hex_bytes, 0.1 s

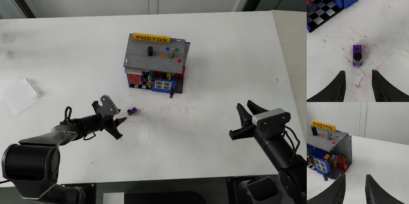R 262 653 227, -28 38 88, 95 1 30, 25. L -120 904 278, 57 71 42, 60 -1 -80, 33. Camera 957, 1 94 35, 100 -1 0

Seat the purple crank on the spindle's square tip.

800800800800800800BFF8037FC85080C80A7FCAAF
